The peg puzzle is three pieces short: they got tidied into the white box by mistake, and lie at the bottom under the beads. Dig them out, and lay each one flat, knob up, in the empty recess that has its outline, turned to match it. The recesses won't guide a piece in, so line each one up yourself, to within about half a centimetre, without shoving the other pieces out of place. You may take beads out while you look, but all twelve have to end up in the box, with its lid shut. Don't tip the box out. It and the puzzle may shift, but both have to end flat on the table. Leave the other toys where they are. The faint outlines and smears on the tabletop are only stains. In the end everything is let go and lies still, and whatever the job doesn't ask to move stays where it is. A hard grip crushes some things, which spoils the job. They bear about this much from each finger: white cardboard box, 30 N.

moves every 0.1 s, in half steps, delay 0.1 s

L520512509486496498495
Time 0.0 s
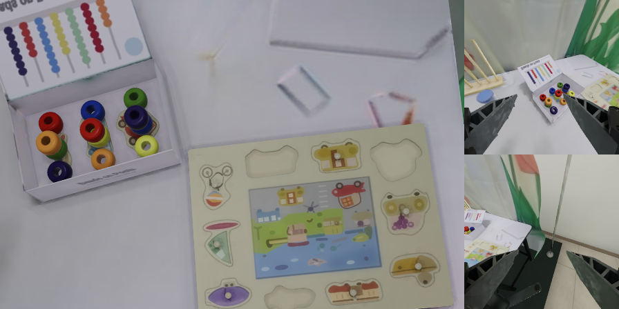C573 R602636299472558576594500535079e610600173 L403668306533558575592498461079e397625183

L541524519474492497495
L561522526472494497492
L563526527468492496494
L563524529468492496492
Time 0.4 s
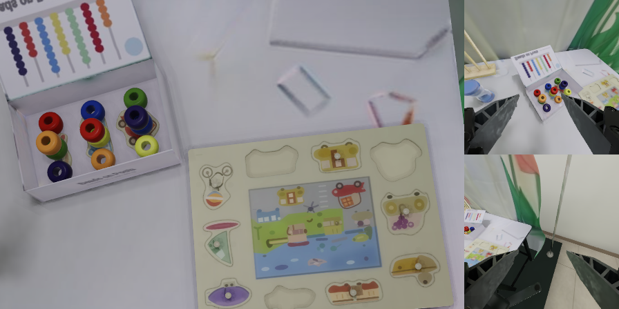C573 R602636299472558576594500535079e610600173 L412675309529573562595487471069e393626192

L562522533469492498494e480506586
L562522533469490498491e461462595
L559526528468490502494
L553532526465488505492
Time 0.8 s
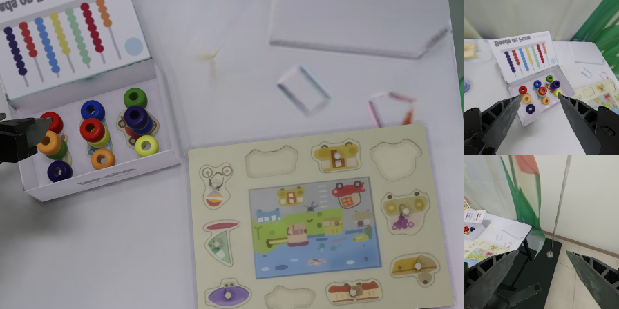C573 R602636299472558576594500535079e610600173 L424680314527584547596479482060e390626208

L553528528468488504494e498484611
L548528531470488505491e516502605
L547530533472486505494
L535514524485492500500
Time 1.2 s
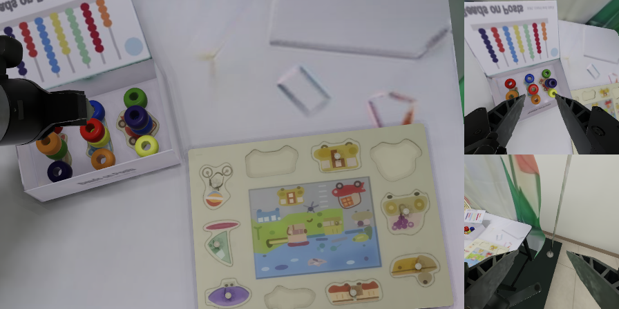C573 R602636299472558576594500535079e610600173 L434689318519595525598480501048e390624230

L534514519488494499494
L525526515481490503494e522496559
L535524515483492502500e521490561
L515512514491496504500
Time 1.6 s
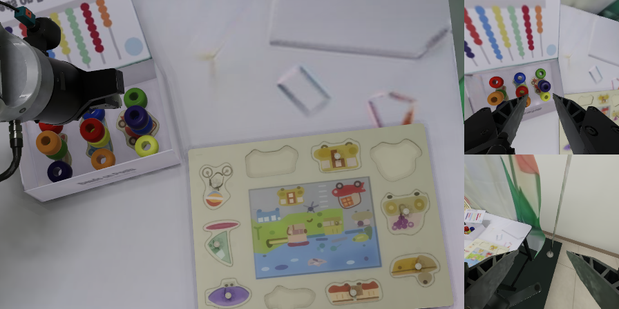C573 R602636299472558576594500535079e610600173 L440693321518597516598481508042e395627240

L514512510491496502495
L513514505489496501495
L515512506491496502500e509486529
L511510507494496500500e504478526
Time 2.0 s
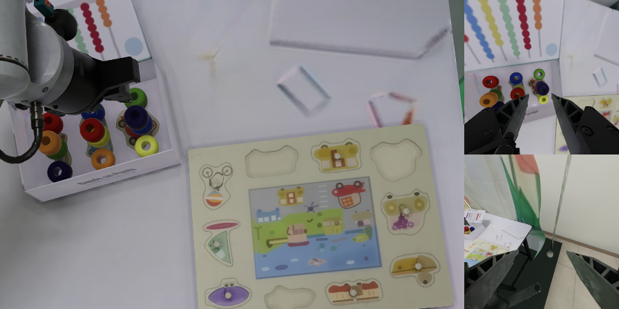C573 R602636299472558576594500535079e610600173 L443697322516598508598483513038e399626247

L504506507495498503500
L503506505495496503500
L512508503
L509508504496498501500e504486518
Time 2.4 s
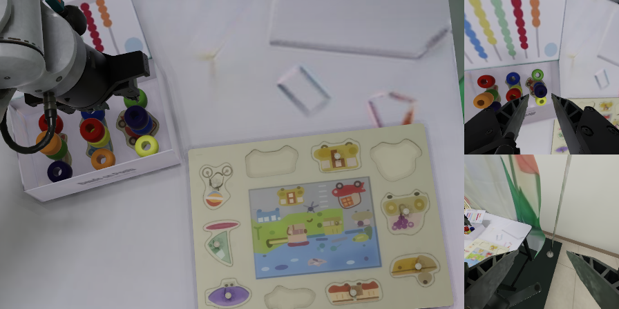C573 R602636299472558576594500535079e610600173 L444698323515599506598485515038e400624251

L507508504e503480519
L501500504
hold
hold
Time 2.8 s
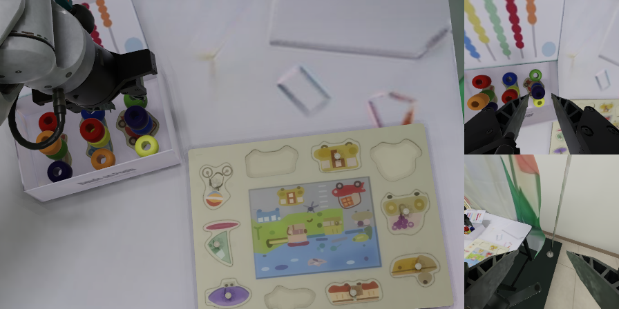C573 R602636299472558576594500535079e610600173 L445699323514599504598485516038e400623253

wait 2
L501514498
L502528494
L502542492
L503546495
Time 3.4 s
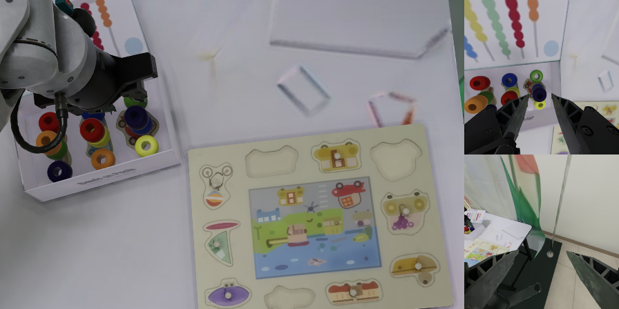C573 R602636299472558576594500535079e610600173 L445703323514599505598485516038e401624253

L503544495
L503540495e508500510
L502530494e503494511
L496518499
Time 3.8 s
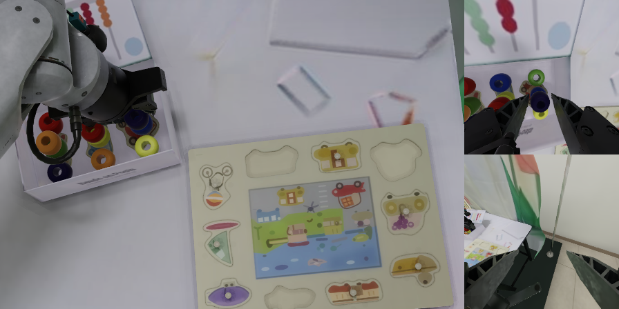C573 R602636299472558576594500535079e610600173 L446711322515599504598485516038e402625253

L498510501
L502508501
L502506499498500499484
L501504498498500499484e500494506
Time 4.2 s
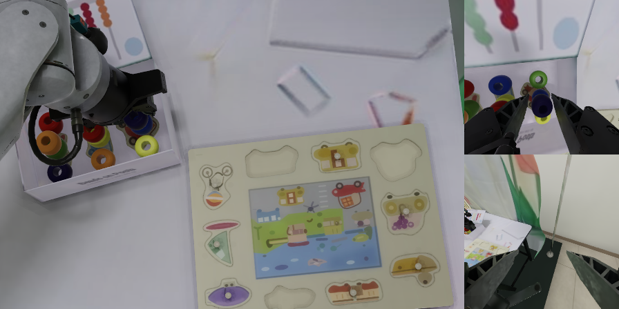C573 R602636299472558576594500535079e610600173 L445712323514599504598485516030e403625254

L501502498498500499491e498492506
L499502498500500500492
L498502499500500500492
L499478498
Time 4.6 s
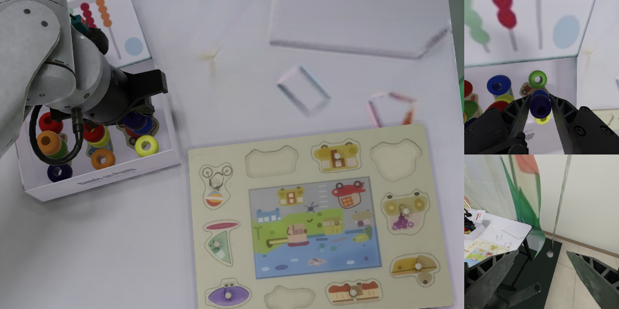C573 R602636299472558576594500535079e610600173 L445712323514599504598485516030e402624254

L501452498
L501418504
L501400504
L500426477
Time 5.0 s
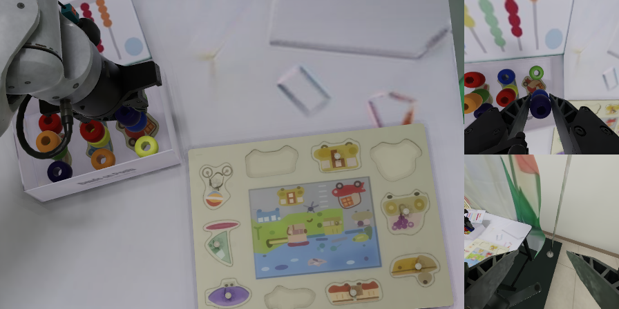C573 R602636299472558576594500535079e610600173 L446701321515599502598485517030e399620253

L501460449
L500480436
L503490435
L503500435
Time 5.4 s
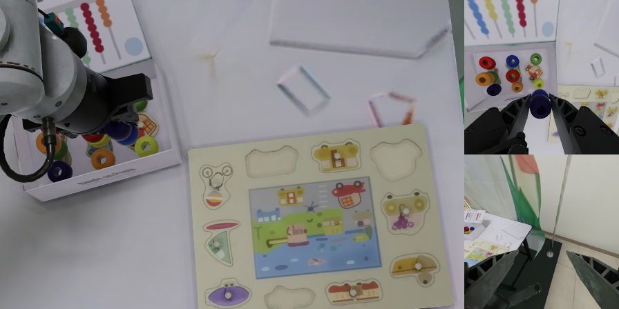C573 R602636299472558576594500535079e610600173 L446693312514599504597485517030e393615247

L503504441
L502504453
L502502469
L502510478
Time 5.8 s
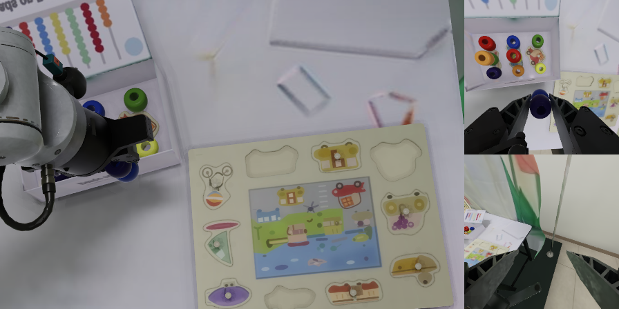C573 R602636299472558576594500535079e610600173 L446693302514599504598485516030e389612241

L501516482
L501516482
L502514486
L503512488
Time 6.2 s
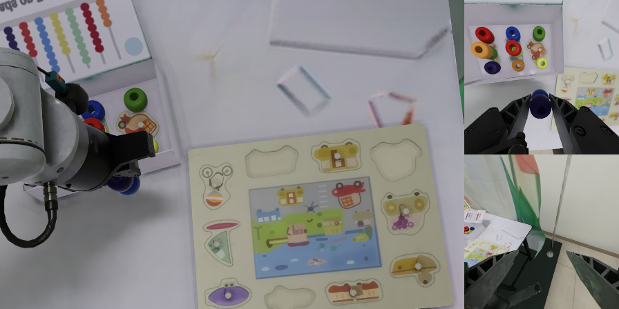C573 R602636299472558576594500535079e610600173 L446695299514599504598485516030e388612239

L503510488
L501508490
L501508490
L501510490
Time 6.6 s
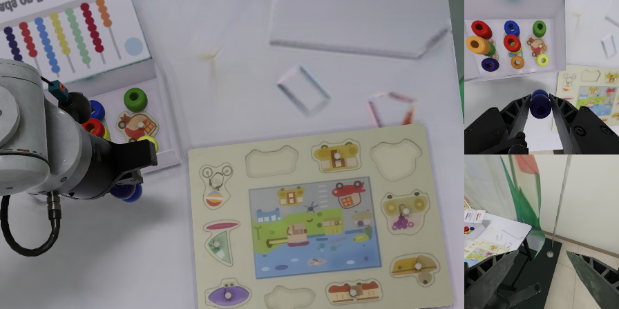C573 R602636299472558576594500535079e610600173 L447697297514599504598485516030e388612238

L502506492
L502502494
hold
hold
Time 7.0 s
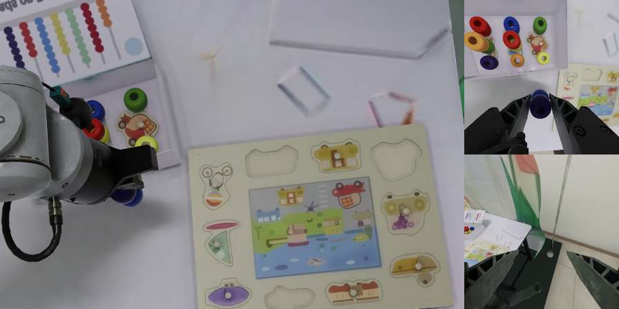C573 R602636299472558576594500535079e610600173 L447698296514599504598485516030e388612238

hold
L502516499
L502528499
L501540496
L501544498
L503542497
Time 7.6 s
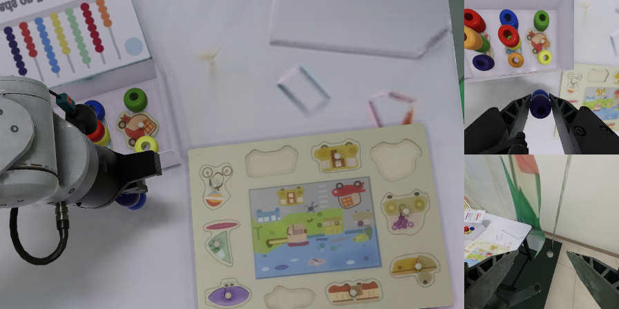C573 R602636299472558576594500535079e610600173 L447704296514599504598485516030e389614238

L503540497
L503532497
L501524496
L502516499
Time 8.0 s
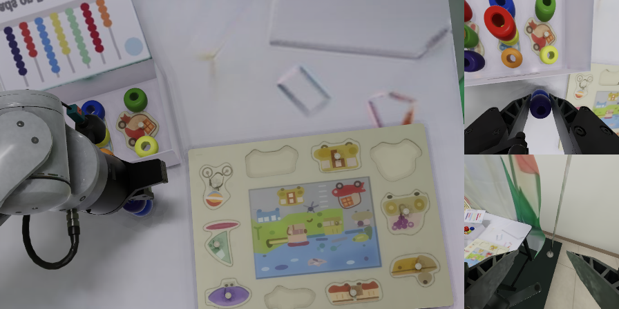C573 R602636299472558576594500535079e610600173 L447711296514599504598485516030e390617239

L502512501
L502508501
L502506499
L502504499500500500514
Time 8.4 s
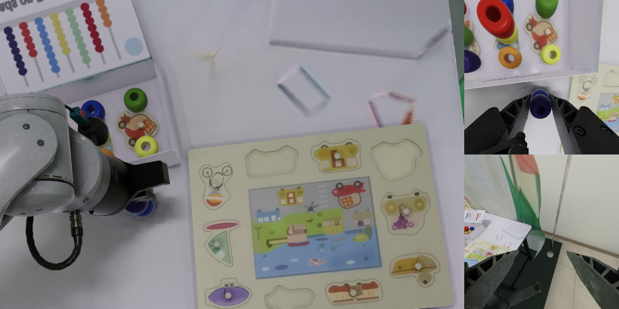C573 R602636299472558576594500535079e610600173 L447713296514599504598485516030e390618239

L502502499500498500507
hold
hold
hold
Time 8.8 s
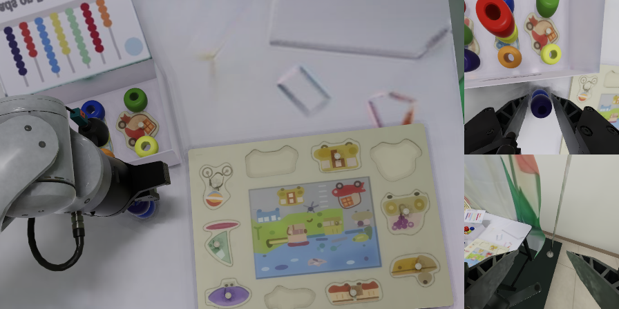C573 R602636299472558576594500535079e610600173 L447713296514599504597485517037e390618239

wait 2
L500476500
L498454499
L495430511
L494418515
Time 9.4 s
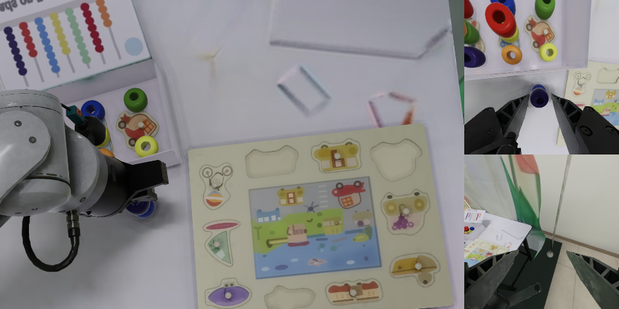C573 R602636299472558576594500535079e610600173 L447706295514599502597485518037e390616240

L495442544502502507491
L494472571501500511491e528526543
L504486563500500506500e529528541
L503496559498500506491
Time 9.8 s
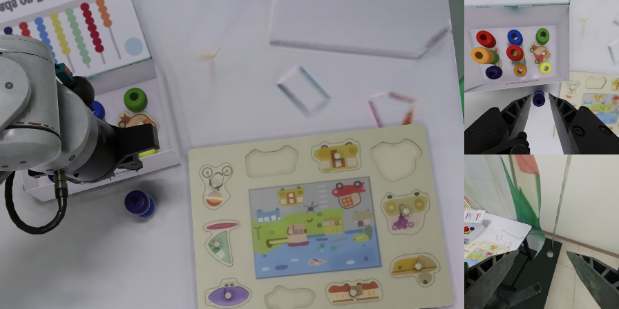C573 R602636299472558576594500535079e610600173 L446698305509600502598491517028e392616244

L499502558498500508492
L502502554500498506500
L501502542
L500502533499500504493
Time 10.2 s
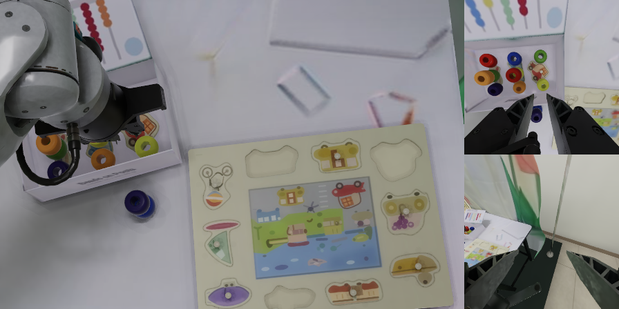C573 R602636299472558576594500535079e610600173 L446699314505600501598495517021e397619251

L499502529498500506493e517484531
L502500525e511478530
L496498524
L497498518
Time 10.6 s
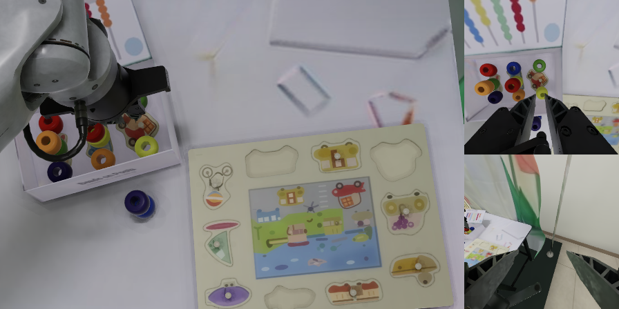C573 R602636299472558576594500535079e610600173 L445699319502600500598498517014e401618256

L500500515499500502500
L500500515
L501500513e506482518
L498500514501500502500e506478518
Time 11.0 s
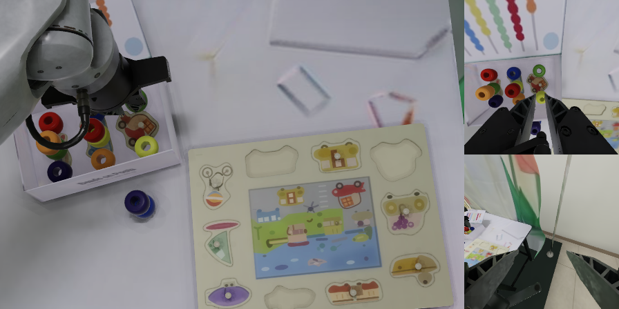C573 R602636299472558576594500535079e610600173 L446700321502600499599499517014e402617259

L495496513
L500496508
L499498504
hold
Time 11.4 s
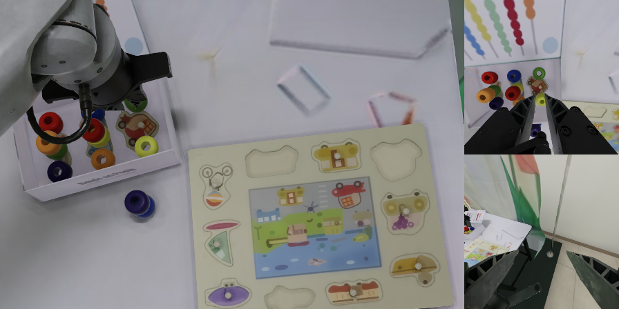C573 R602636299472558576594500535079e610600173 L445700322500600500599500517014e403615260

hold
L499516502
L499534502
L499546496
L499546496
L501538496
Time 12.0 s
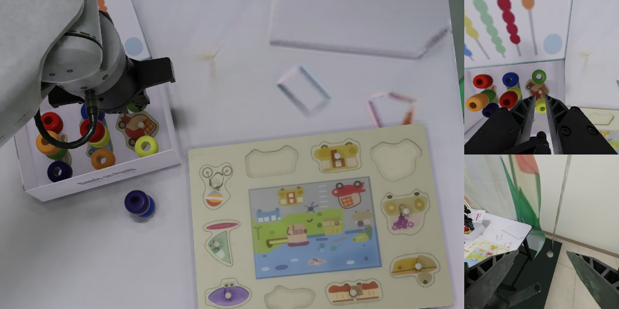C573 R602636299472558576594500535079e610600173 L445706323500600501598500517014e404617260

L502532494
L501522496
L501518498
L501512498
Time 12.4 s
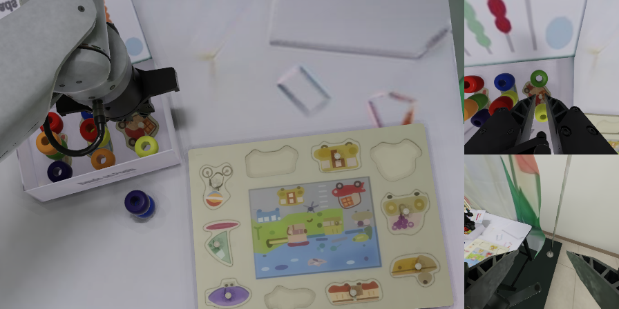C573 R602636299472558576594500535079e610600173 L445711323500600501598500517014e406620261

L501510496
L501506498e502492507
L501506498e502490507
hold
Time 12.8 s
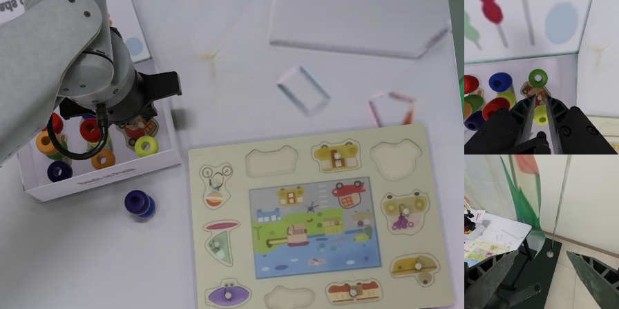C573 R602636299472558576594500535079e610600173 L445713322500600500598500517014e406620261

hold
L499500502500500500485
L499500502500500500485
L502500501500500500494
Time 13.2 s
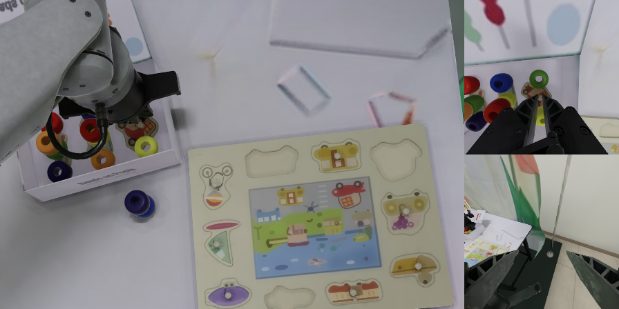C573 R602636299472558576594500535079e610600173 L445713323500600500598500517006e406619262

L502500501500500500494
L500500500500500500494
L500490500
L500480500
L498474501
L497472503
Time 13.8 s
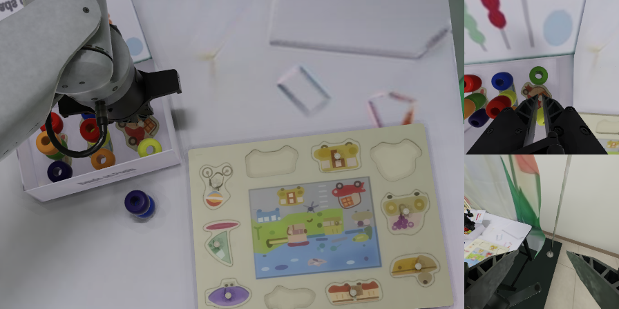C573 R602636299472558576594500535079e610600173 L446711322500600500599500517006e405618262

L497456503
L498438501
L497434503
L497440505
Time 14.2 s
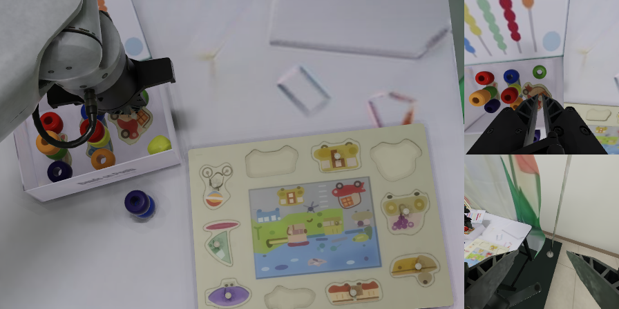C573 R602636299472558576594500535079e610600173 L446701322500600499598500517006e403614261

L497466503
L499490504
hold
hold
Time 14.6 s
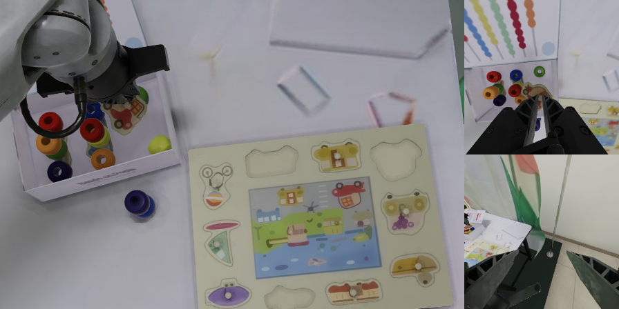C573 R602636299472558576594500535079e610600173 L445696323500600500599500517006e402612261

L520500495500516500494
L542500490500532500494
L559498489498538499494
L561498489500538500494
L560498491500540500494
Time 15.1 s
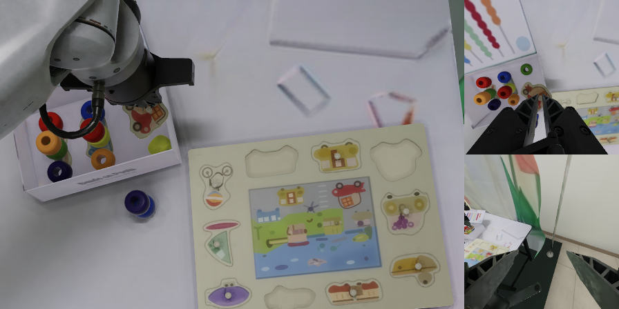C573 R602636299472558576594500535079e610600173 L453696321500600500600500496006e405612264

L561500489500540500494e524486527
L558500490500538500494e526482527
L554498489500540500494
L556500490500540500494
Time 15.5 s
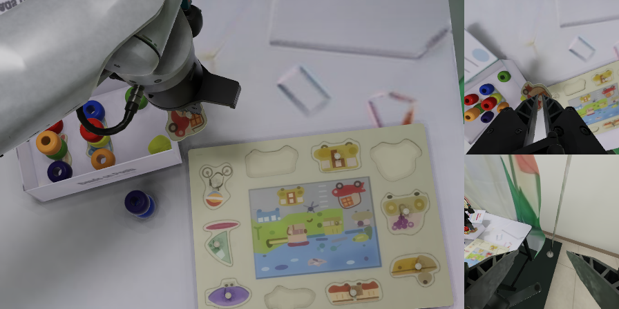C573 R602636299472558576594500535079e610600173 L465696319500600500594500467006e410610269

L559504489500538500494
L552504493501540502494
L550504492501540502494
L550506492501540502494
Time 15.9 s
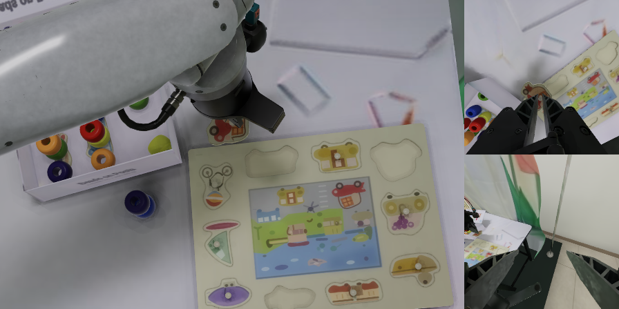C573 R602636299472558576594500535079e610600173 L479697316501600499579499439006e420601277

L552508493501540502494
L552510491501540502494e561468526
L552510491499538502494
L552508493499538502494
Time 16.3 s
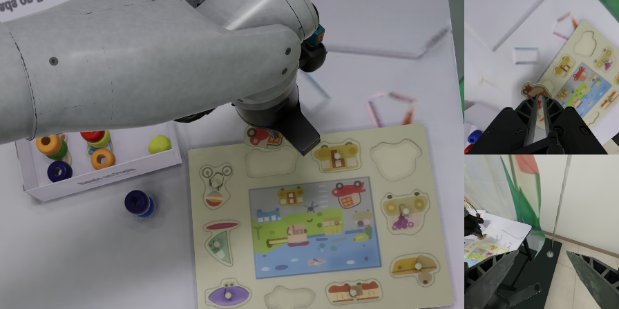C573 R602636299472558576594500535079e610600173 L490699314500600500558500419006e431596282

L554510489500538500494
L556510490502538501494
L556512490500538500494e576472512
L556510490500540500494e582466509
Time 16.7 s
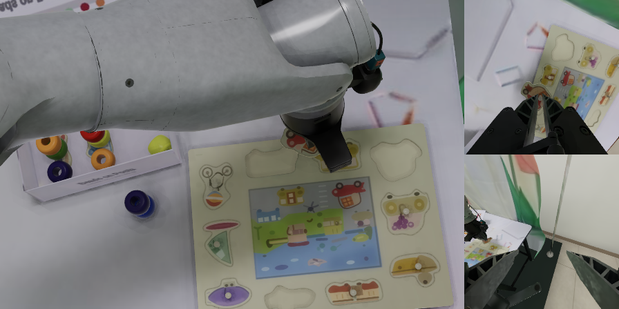C573 R602636299472558576594500535079e610600173 L503701311502600498533498406006e443594284

L549508496503540503494
L552510491501538502494
L554510491501538502494
L532506496502522501494e553484495
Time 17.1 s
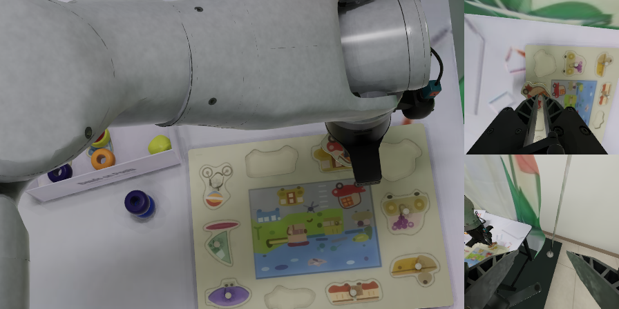C573 R602636299472558576594500535079e610600173 L513703309500600499505499400006e457590285

L528504497502518501494e547484494
L527504501501524502494
L533506494500524500494
L519504499502514501494
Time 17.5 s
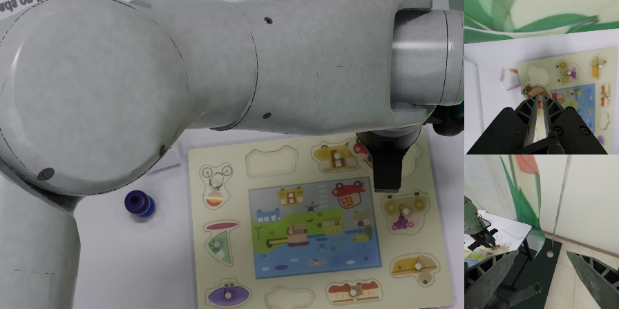C573 R602636299472558576594500535079e610600173 L519704308500600499491499400006e466589284

L513508497500512500494
L515510498500512500494
L511512497500510500494
L512510495500510500494
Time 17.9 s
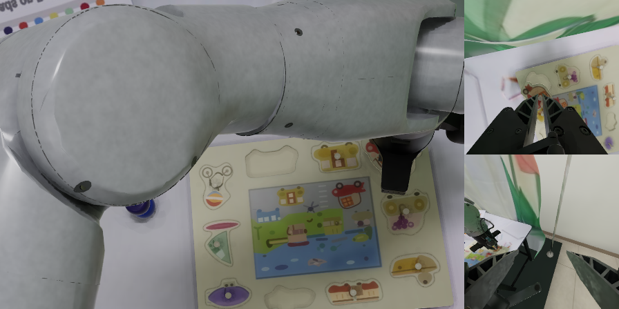C573 R602636299472558576594500535079e610600173 L522706308500600500482500402006e470589283

L507508496499508502494
L509508496500508500494
L509508496500508500494
L507508496498508499494
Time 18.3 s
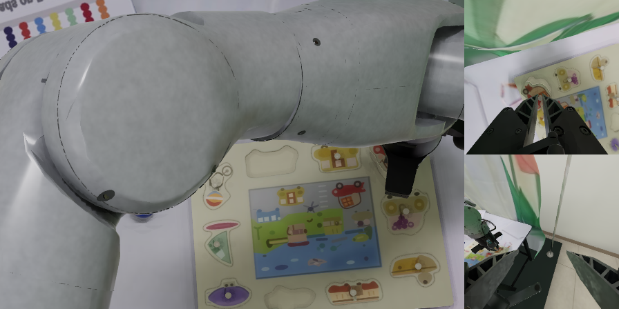C573 R602636299472558576594500535079e610600173 L524707308500600500476500403006e472591282

L505506497e498514501
Le493512502
L501502496
hold
